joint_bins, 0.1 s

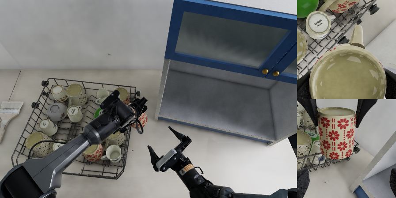R joints 63 78 -12 43 -53 -46, 244 -93 197, 86 47 -20, 51 -75 42, 100. L joints -45 106 -90 12 58 -91, 338 12 210, 41 -13 -90, 58 -73 37, 80. Camera 11 -2 871, 52 -7 -85, -6 -100 4

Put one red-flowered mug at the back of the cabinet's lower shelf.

128 128 128 128 128 128 255 125 129 127 127 127 124 165
